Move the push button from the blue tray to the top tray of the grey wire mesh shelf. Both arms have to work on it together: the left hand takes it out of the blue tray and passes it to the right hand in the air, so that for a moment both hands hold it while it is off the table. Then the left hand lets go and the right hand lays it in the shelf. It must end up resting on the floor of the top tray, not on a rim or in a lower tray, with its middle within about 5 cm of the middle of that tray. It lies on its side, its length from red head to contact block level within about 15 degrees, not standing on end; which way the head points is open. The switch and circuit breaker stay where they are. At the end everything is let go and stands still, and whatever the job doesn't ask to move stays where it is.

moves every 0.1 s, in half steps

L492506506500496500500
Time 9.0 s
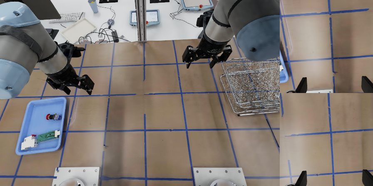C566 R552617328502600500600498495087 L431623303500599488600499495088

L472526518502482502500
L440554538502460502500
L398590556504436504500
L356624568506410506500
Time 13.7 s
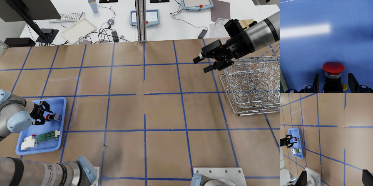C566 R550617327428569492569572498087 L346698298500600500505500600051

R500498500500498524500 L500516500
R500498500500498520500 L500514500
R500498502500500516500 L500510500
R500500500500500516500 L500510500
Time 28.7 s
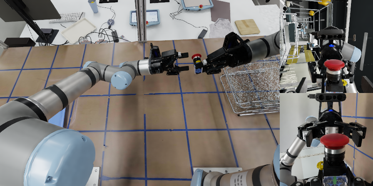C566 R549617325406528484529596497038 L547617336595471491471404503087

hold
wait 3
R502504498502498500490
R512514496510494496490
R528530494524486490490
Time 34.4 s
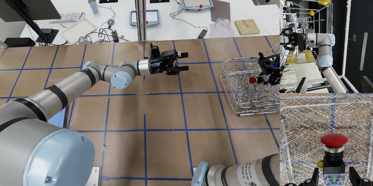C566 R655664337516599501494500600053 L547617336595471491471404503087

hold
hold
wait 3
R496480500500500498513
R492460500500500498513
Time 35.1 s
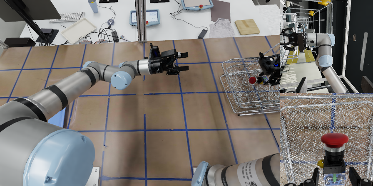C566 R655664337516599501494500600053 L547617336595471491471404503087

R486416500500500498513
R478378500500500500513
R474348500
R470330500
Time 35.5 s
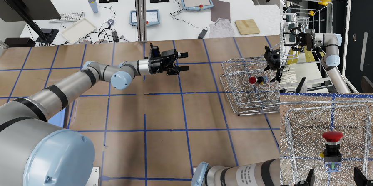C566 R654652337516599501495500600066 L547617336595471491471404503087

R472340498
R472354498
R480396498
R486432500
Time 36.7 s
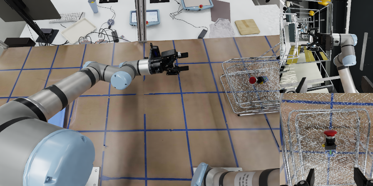C566 R650631336516599501494500600066 L547617336595471491471404503087

hold
hold
hold
hold
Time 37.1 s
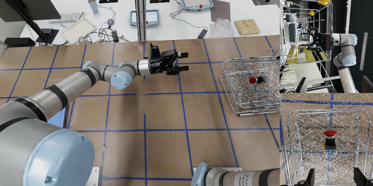C566 R650631337516599501494500600066 L547617336595471491471404503087

hold
hold
hold
hold
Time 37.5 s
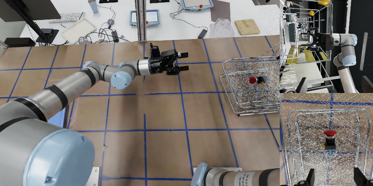C566 R650631337516599501494500600066 L547617336595471491471404503087

hold
hold
hold
hold
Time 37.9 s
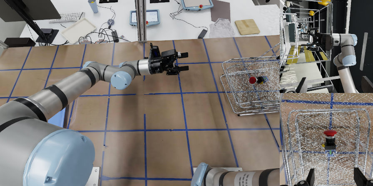C566 R650631336516599501494500600066 L547617336595471491471404503087

done
